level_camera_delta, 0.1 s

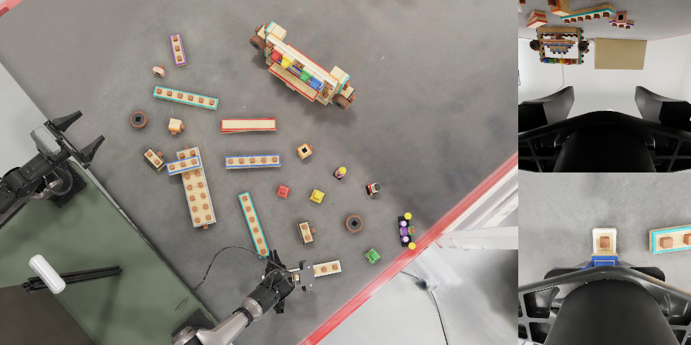R 53 1446 -93, -1 100 0, -18 0 98, 30. L -448 1327 309, 72 13 68, -69 4 72, 86. Camera 1498, 0 99 14, 100 0 0

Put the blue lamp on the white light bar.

R501502500500500500487
